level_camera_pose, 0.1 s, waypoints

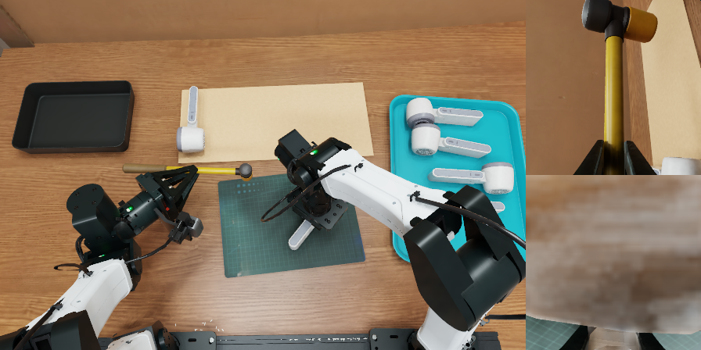R 91 771 191, 3 99 -12, 77 -10 -64, 21. L -149 642 245, 71 16 69, -2 98 -21, 13. Camera 801, -2 94 35, 100 2 0
R523693298503599488577490436021 L463661311571516569498598479013

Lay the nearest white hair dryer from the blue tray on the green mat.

R523693298502599489576491436000 L463661311571517569498598478000
